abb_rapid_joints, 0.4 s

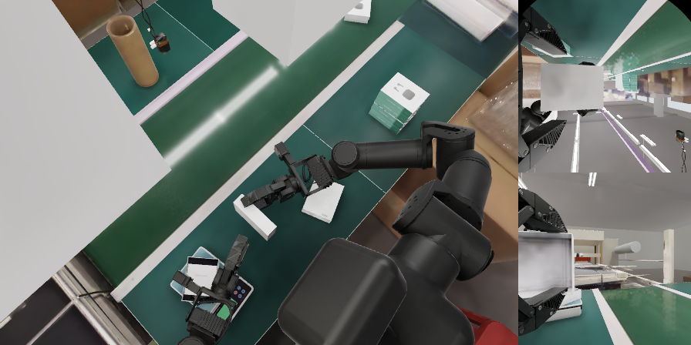R joints -5 -62 38 -108 -125 30 26, 355 -65 178, 35 94 -1, 0 -1 -100, 93. L joints -51 61 -107 -122 130 -7 -30, 296 -29 178, 34 -94 1, -1 1 100, 108. Camera 166 59 1075, 24 -25 -94, -72 -69 0
T_ROB_R: MoveAbsJ [-5.0,-61.7,38.3,-107.7,-125.2,29.7,26.3], vmax, fine, tool0;
T_ROB_R: g_MoveTo 92.7;
T_ROB_L: MoveAbsJ [-51.2,60.6,-106.6,-121.9,130.1,-6.7,-29.5], vmax, fine, tool0;
T_ROB_L: g_MoveTo 107.9;

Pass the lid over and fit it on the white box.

T_ROB_R: g_MoveTo 89.5;
T_ROB_L: MoveAbsJ [-51.1,54.6,-105.4,-120.3,131.5,-9.3,-26.4], vmax, fine, tool0;
T_ROB_L: g_MoveTo 108.0;
